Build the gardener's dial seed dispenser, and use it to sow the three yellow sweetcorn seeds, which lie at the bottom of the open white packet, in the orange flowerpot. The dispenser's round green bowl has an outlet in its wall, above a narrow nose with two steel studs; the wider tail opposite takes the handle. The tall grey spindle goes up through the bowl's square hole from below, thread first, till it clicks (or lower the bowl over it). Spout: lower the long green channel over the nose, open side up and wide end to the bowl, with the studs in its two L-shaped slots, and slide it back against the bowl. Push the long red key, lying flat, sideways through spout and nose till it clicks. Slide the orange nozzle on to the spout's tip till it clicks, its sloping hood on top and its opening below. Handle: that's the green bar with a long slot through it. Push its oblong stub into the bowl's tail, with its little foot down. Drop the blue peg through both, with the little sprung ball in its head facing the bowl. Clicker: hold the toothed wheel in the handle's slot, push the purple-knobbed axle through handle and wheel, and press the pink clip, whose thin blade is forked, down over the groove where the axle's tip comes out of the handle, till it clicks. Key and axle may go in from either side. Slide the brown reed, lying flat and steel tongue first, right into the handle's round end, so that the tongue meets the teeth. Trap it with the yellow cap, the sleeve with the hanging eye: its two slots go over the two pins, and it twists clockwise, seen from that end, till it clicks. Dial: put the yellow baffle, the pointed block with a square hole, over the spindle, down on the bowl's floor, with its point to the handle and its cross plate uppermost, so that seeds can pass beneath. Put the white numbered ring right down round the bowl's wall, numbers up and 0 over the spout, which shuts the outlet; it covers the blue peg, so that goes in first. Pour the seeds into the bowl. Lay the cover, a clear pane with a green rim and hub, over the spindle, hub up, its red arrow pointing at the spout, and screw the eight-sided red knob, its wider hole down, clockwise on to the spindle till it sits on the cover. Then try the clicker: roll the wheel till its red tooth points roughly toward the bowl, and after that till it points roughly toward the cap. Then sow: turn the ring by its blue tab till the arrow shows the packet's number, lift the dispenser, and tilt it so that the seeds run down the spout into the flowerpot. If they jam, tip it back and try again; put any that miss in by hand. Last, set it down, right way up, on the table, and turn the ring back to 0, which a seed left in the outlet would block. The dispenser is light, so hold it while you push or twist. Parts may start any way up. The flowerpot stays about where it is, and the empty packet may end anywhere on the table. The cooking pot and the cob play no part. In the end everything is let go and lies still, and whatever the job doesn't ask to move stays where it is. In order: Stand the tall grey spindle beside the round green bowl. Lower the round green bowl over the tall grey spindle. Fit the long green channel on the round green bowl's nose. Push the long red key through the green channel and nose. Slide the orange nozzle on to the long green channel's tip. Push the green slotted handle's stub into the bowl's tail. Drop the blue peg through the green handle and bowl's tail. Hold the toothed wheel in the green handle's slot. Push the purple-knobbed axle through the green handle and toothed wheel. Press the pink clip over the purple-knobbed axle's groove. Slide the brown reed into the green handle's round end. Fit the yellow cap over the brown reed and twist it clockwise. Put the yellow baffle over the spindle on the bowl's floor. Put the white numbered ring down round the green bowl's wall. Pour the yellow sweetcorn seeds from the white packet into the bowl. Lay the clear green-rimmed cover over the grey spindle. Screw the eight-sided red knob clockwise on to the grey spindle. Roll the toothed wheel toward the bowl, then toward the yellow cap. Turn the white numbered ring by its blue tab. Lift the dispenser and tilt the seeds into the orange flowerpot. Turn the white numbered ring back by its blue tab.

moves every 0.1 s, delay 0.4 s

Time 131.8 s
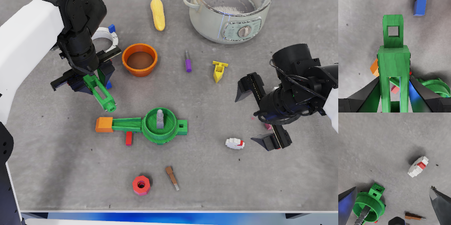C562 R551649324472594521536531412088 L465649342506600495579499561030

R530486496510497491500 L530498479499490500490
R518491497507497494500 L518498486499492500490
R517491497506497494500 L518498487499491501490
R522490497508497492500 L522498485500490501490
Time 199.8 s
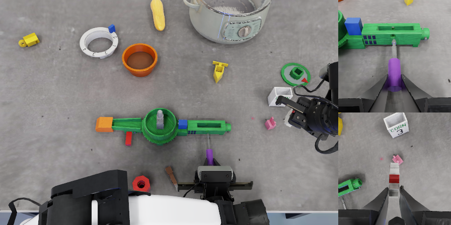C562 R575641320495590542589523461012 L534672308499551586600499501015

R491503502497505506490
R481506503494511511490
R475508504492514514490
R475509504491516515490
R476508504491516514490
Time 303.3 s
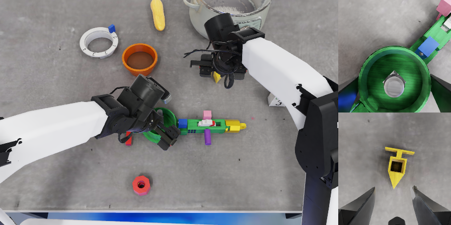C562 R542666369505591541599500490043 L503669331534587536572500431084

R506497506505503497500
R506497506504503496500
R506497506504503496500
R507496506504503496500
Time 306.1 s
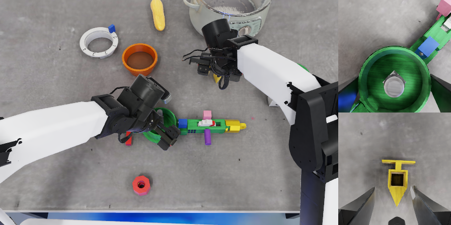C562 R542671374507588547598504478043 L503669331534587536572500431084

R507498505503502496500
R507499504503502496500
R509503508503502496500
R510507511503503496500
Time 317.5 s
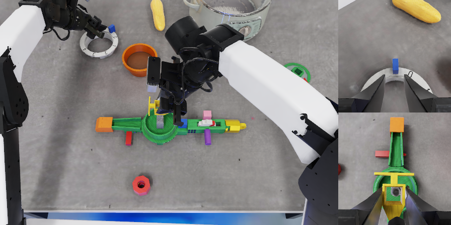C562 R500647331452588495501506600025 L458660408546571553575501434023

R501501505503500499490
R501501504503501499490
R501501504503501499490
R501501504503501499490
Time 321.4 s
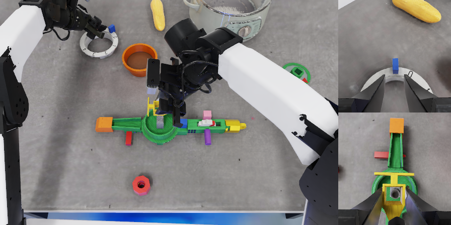C562 R500648331451587496500505600025 L458661408546571553575500434023

R501501505503501499490
R501502505503501499490
R502501505503501498490
R502501505503501498490
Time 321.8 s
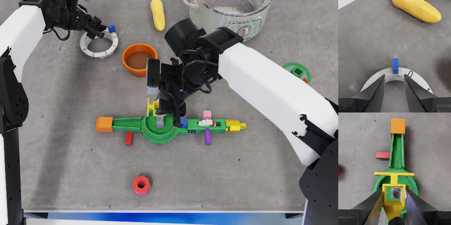C562 R500648331451587495500505600025 L458661408546571553575500434023

R502501505503501498490
R502501505503501498490
R502501505503501498490
R502501505503501498490
R502501505503501498490
R502501505503501498490
R501501504
R500500503
hold
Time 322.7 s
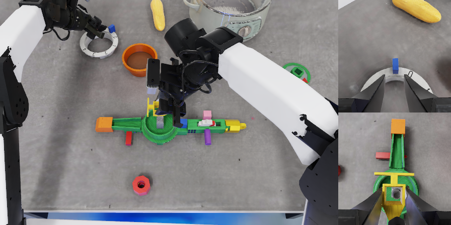C562 R500648331451587495500505600025 L458661408546571553575500434023

hold
hold
hold
hold
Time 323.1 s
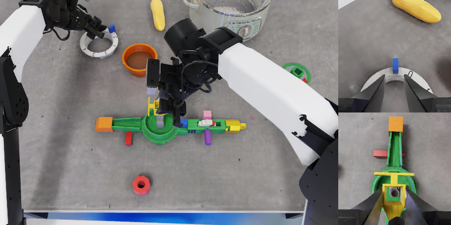C562 R500648331452588497500503600025 L458661408546571553575500434023

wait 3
R500502500
R500503499
R500506499
R501508499
R501514500
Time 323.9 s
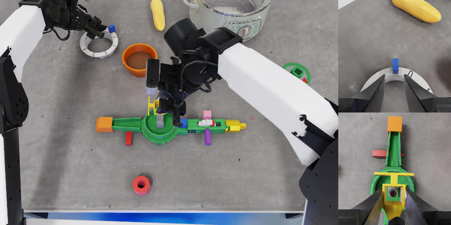C562 R500648332452588498500503600025 L458661408546571553575500434023

R501518500
R500522500
R500524501
R500526501
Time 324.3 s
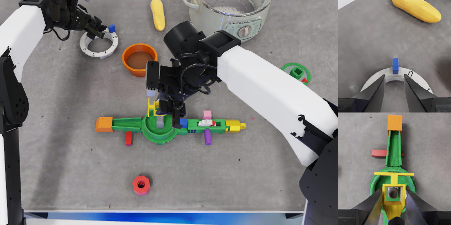C562 R500650332452588498500502600025 L458661408546571553575500434023

R501525501
R501518501
R501514501
R500514500
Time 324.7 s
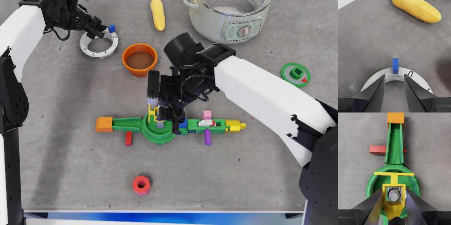C562 R500658331452588498500502600025 L458661408546571553575500434023

R500514500
R501512500
R501508500
R501508500
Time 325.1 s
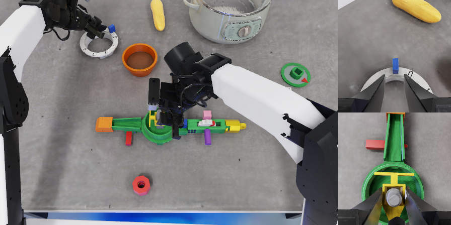C562 R500664332452588498500502600025 L458661408546571553575500434023

R500510500
R500511499
R500509499
R500505500
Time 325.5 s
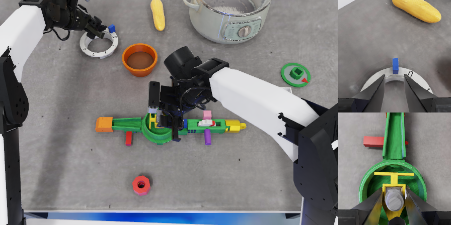C562 R500667332452588499501502600025 L458661408546571553575500434023

R500503499
R500503499
R501502499
R501502499
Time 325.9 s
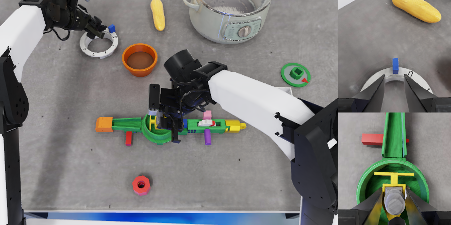C562 R500669332453588499501502600025 L458661408546571553575500434023

R500502499
R500502499
R501502499
R501502499
R501502500
R500502499
R500502499
R500502499
R500502499
R500502499
R500501500
hold
R500500500500500500514
R500500500500500500510
R500500500500500500508
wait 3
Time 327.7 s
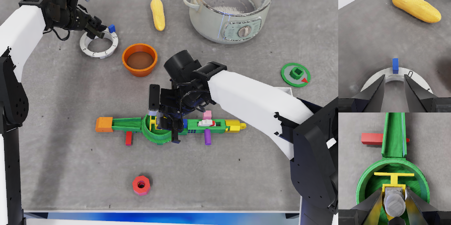C562 R500670332452588499501502600030 L458661408546571553575500434023

L505507505
L509512509
L510513509
L508509508
L505506509
L505506508
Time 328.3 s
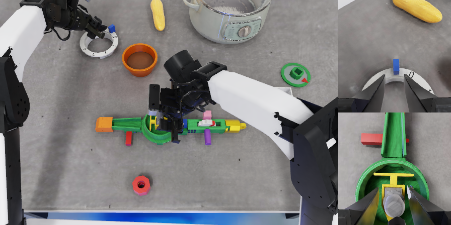C562 R500670332452588499501502600034 L459662408546571552575500433023

L505506506501499500500
L504502504
L503501505
L503503505
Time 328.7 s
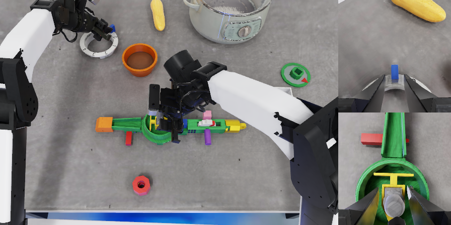C562 R500670332452588499501502600034 L462667411547572552574500433023

L504505506
L504504505
L502502503500499500476
L501500502500499500476
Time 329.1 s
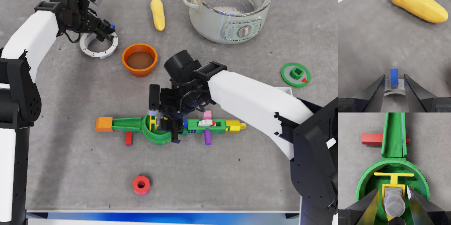C562 R500670332452588498501502600034 L463668412547571552574500433023

L500499501500499500490
L500499501500499500492
L500499501500499500492
L500499501500499500492
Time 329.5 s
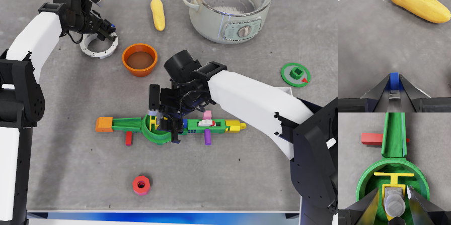C562 R500670332452588498501502600034 L464670414547571553574500433009

hold
hold
hold
hold
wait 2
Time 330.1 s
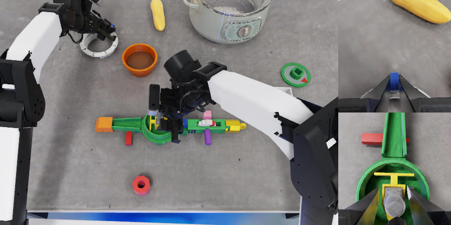C562 R500670332453588498501502600034 L464670414547571553575500434009

R508487500 L499484498499498500492
R516474500500502499500 L497470495498496500492
R526469500500508499500 L492471489497490501492
R531473498499514497500 L489479484496484502492
R524486498498512497500 L491492488496487501492
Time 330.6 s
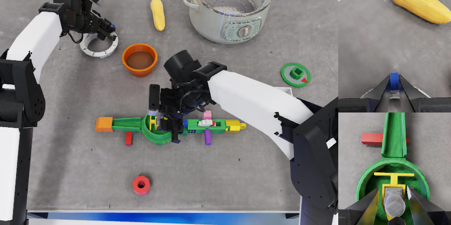C562 R500670331453588498501502600034 L464669414546571553575500434009

R523490497498514496500 L490497488496486501492
R528491496498517496500 L486498484496482501492
R533487497499521496500 L484496482497479502492
R533488499499522497500 L485495483498478501492
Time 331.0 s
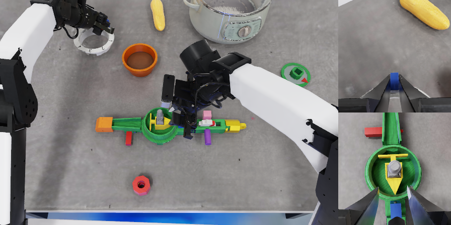C562 R508660331454589502508502600034 L461661410539574554582499443009

R532489498499522497500 L484497483498477501492
R532489497499522497500 L483498482498477501492
R532488497500522498500 L483497482499477501492
R533488497500522498500 L483497482500477501491
